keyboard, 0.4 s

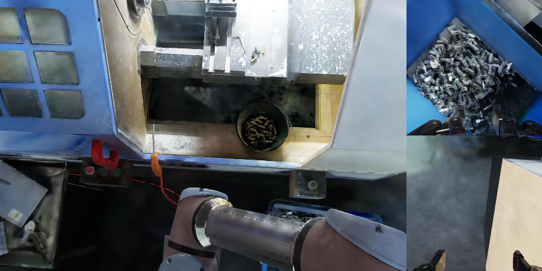R 760 616 178, 3 88 48, -100 1 5, 87. L 353 1184 -114, 0 100 0, 84 0 54, 40. Camera 1351, -5 97 22, 100 5 0

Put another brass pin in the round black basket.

L> f2
